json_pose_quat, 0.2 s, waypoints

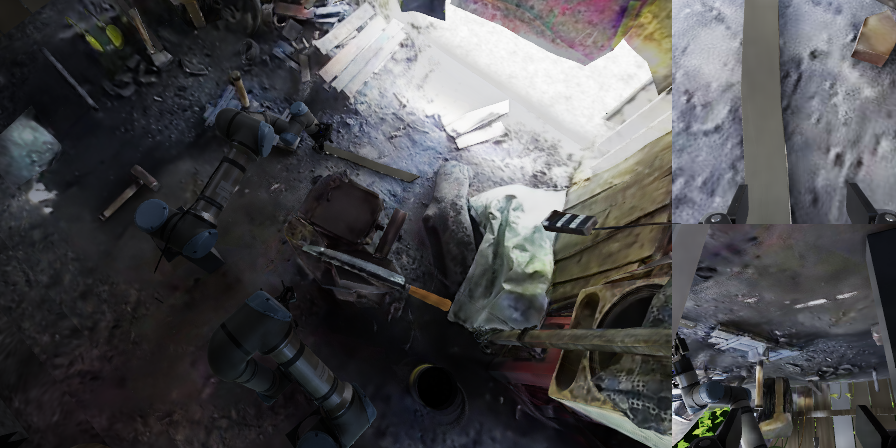R 172 63 424, 25 83 -50, -96 30 0, 79. L 799 530 86, 24 -40 -88, -89 -45 -4, 70. Camera 207 -277 1946, 19 24 -95, 78 -62 0
{"right": {"position": [0.172, 0.063, 0.424], "rotation": [0.399, -0.514, 0.699, 0.297], "gripper": 0.079}, "left": {"position": [0.799, 0.530, 0.086], "rotation": [0.110, 0.824, -0.512, 0.216], "gripper": 0.070}}

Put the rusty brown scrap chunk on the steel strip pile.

{"right": {"position": [0.172, 0.063, 0.425], "rotation": [0.397, -0.516, 0.699, 0.296]}, "left": {"position": [0.801, 0.421, 0.104], "rotation": [0.070, 0.807, -0.570, 0.140]}}
